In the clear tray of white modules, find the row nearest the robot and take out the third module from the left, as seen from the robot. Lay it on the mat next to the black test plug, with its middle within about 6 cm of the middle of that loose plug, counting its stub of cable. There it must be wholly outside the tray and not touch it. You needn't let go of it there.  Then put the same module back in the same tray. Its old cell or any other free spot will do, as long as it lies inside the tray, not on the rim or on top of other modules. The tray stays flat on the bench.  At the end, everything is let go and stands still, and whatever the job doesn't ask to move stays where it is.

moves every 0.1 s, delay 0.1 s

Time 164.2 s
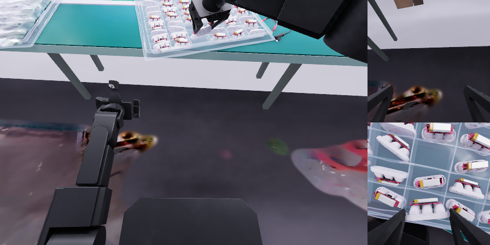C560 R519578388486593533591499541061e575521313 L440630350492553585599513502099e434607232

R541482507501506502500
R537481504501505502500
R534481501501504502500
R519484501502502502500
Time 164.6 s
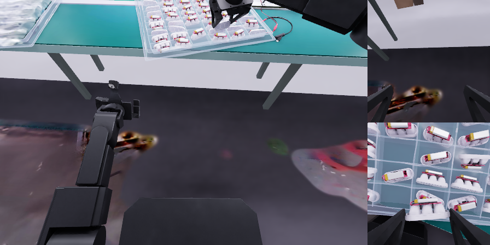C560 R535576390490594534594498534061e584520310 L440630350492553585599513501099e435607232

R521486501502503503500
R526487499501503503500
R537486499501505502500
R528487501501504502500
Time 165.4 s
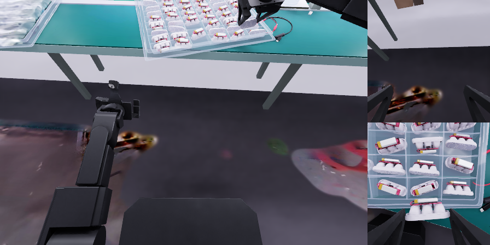C560 R557575389494594535597498523061e597519305 L440630350492553585599513502099e435607232

R526490500502504502500
R527490499502504503500
R535491498501505503500
R528492499501504502500
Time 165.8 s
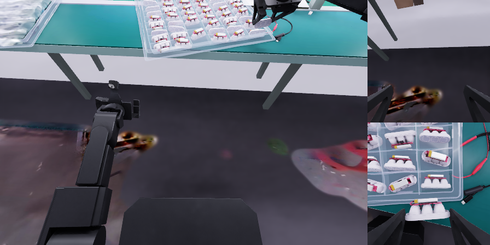C560 R569574388495593535598498518061e603518302 L440630350492553585599513502099e435607232

R525495499501504502500
R528497499501504502500
R539498499501506502500
R532499499500506502500
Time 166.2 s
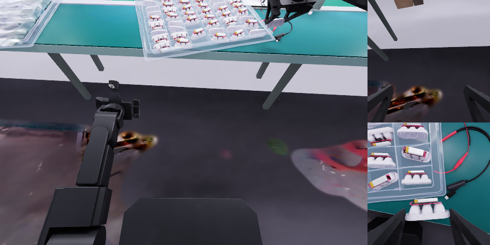C560 R579574388497593536599498513061e608518299 L440630350492553585599513502099e435607232

R530502499500504502500
R529504499501502502500
R536506498500504502500
R533504497500505502500
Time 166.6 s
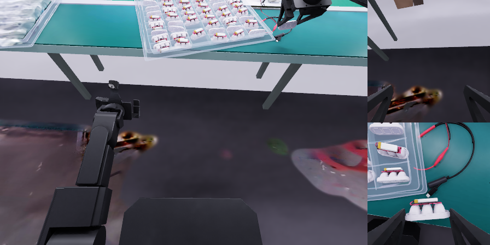C560 R589577387498593536599498511061e612519297 L440630350492553585599513502099e435607232

R524504499501503502500
R515505500
R516507499
R516506499500502502500
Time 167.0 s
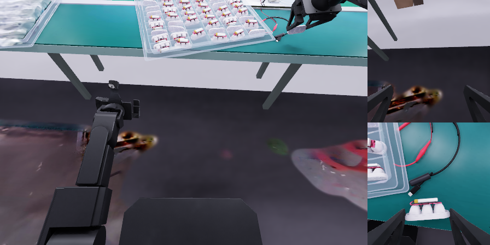C560 R596580387498593536599498510061e614520295 L440630350492553585599513501099e435607232

R515503499500503502500
R510499500501502502500
R504500500
R502502499
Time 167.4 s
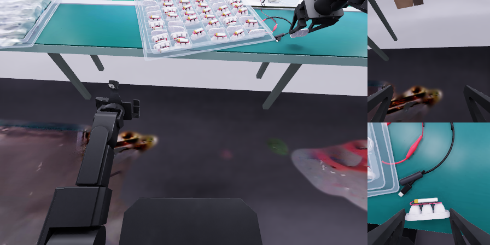C560 R598582387499593536600498509061e614521295 L440630350492553585599513501099e435607232

R501504499
R500504499
R499503500
hold
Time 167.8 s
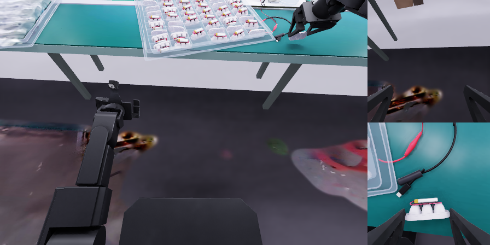C560 R598585387499593536600498509061e614522294 L440630350492553585599513501099e435607232

R499498500
R500496501
R499496501
R499496501
R499496501
R499496501
R500496501
R499497501
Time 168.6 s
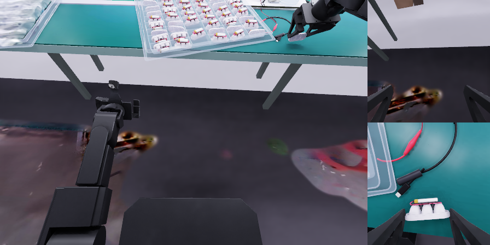C560 R598585387498593536600499509061e614522294 L440630350492553585599513501099e435607232

R500497500
R500498500
R500498500
R500498500
R500498500
R500498500
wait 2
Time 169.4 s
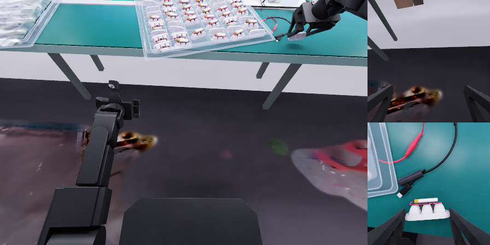C560 R598584387498593537600499508061e614522294 L440630350492553585599513501099e435607232

hold
hold
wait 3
R498504500
R497508499
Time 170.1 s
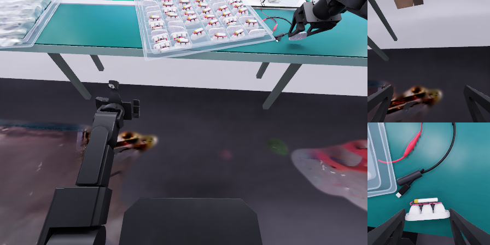C560 R599584387498593537600499508061e615523294 L440630350492553585599513501099e435607232

R497509499
R497511498
R497510499
R497511499
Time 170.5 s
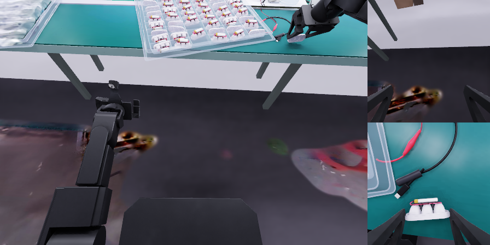C560 R598587387497593537600499508061e615524294 L440630350492553585599513501099e435607232

R497512499
R497512500
R498509500
R499507500
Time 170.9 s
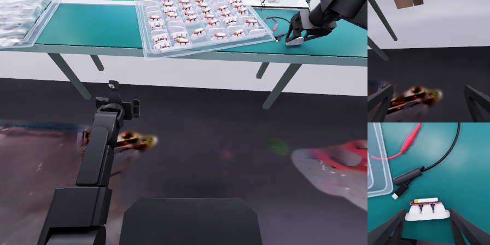C560 R599589386497593537600500508061e615525294 L440630350492553585599513501099e435607232

R499505501
R499505500
R499505500
R498505500
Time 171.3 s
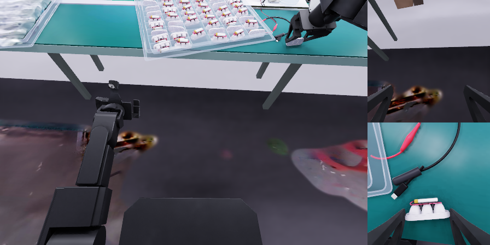C560 R599589386497593537600500508061e615525294 L440630350492553585599513501099e435607232

R498505500
R498505500
R498505500
R498506500
R498505500
R498505500
R498505500
R498505500
R498505500
R498505500
R498505500
R498498501
R498490502
R495477504
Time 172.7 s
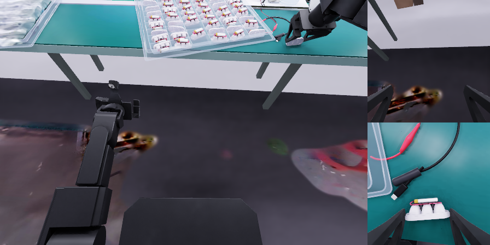C560 R599589386497593537600500508061e614524294 L440630350492553585599513501099e435607232

R493465506
R479460510
R465465510503497500500
R457475507501495501500
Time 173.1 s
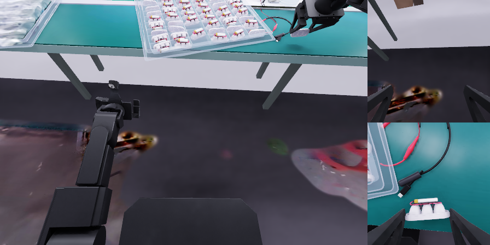C560 R596579388499593536600499505061e613521295 L440630350492553585599513501099e435607232

R455482505501495500500
R458482505502497500500
R457483504502496500500
R454485505502495500500
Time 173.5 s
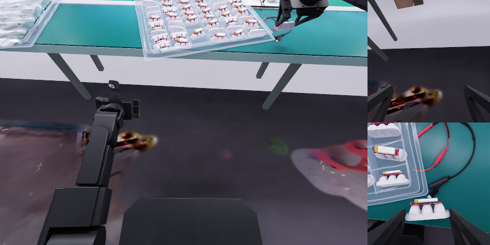C560 R581576389497593536600500508061e608519299 L440630350492553585599513501099e435607232

R454487504502495500500
R456488503501496500500
R457489503501496499500
R456489504502496499500
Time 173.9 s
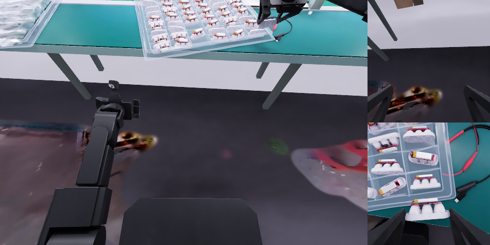C560 R565575390495594535599501510061e601519303 L440630350492553585599513501099e435607232

R457490503502496499500
R458492502502496499500
R459492502502497499500
R459492502502497498500
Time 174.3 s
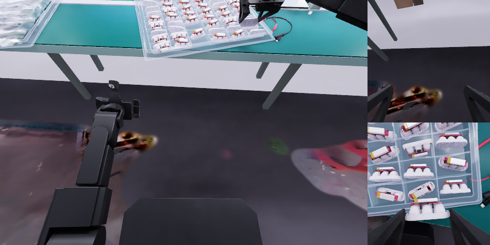C560 R550575390494593535599502513061e592519308 L440630350492553585599513501099e435607232

R459494502502496498500
R460494502502497499500
R465495503
R465497502501499498500
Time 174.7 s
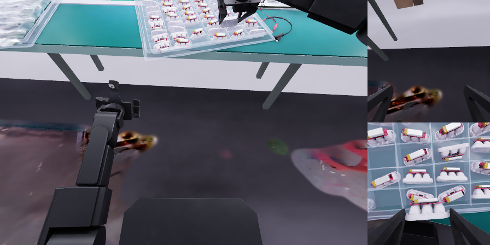C560 R534575390493593535599502516061e582520311 L440630350492553585599513501099e435607232

R465499500
R467500500502498499500
R479500501
R487503499
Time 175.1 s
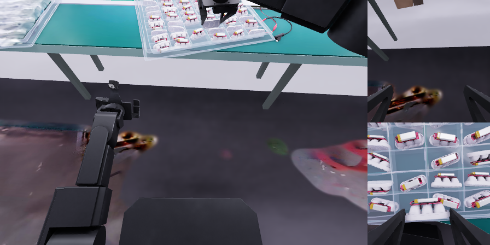C560 R520575389492593536598501519061e573520313 L440630350492553585599513501099e435607232

R490506498
R486507496
R486506496
R489504498
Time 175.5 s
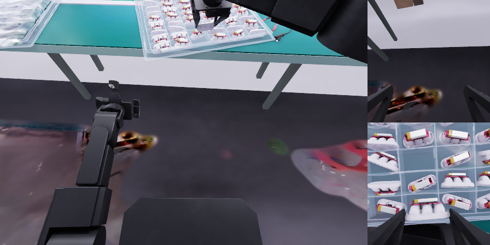C560 R516578388492593536598502518061e570521313 L440630350492553585599513501099e435607232

R495502499
R499503498
R503504498
R504506496
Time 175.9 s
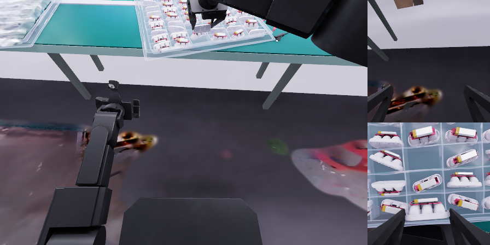C560 R515579388492593536598502517061e569523314 L440630350492553585599513501099e435607232

R503506495
R506505497
R508502499
R507500500
